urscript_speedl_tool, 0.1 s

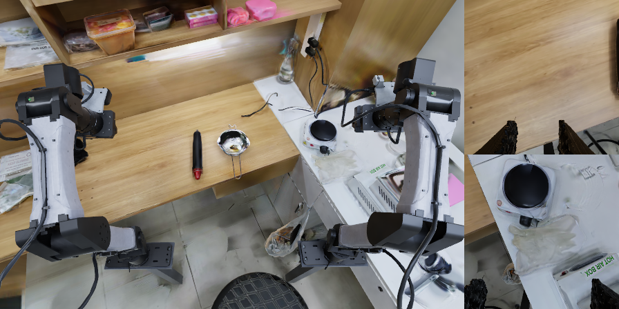R 382 543 452, 7 86 50, 100 -5 -5, 69. L -345 551 434, -1 89 46, 100 0 2, 30. Camera 857, 0 84 54, 100 0 0

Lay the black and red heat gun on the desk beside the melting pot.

speedl(in_tool([0.002, -0.006, 0.004, 0.04, -0.02, 0.00]), a=5) # right
rq_move(66) # right
speedl(in_tool([0.000, 0.000, 0.000, 0.00, 0.00, 0.00]), a=5) # left
rq_move(174) # left
